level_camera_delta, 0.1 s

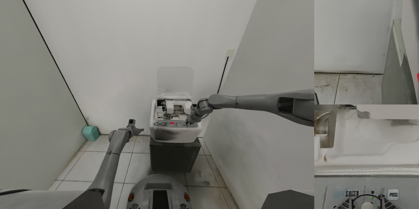R 297 568 629, 2 87 50, 100 0 -3, 31. L -190 647 623, 2 66 75, 100 -2 -1, 119. Base. Camera 1452, 0 51 86, 100 -1 0

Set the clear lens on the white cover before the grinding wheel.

R501500501500500500475 L500500500 B500500500
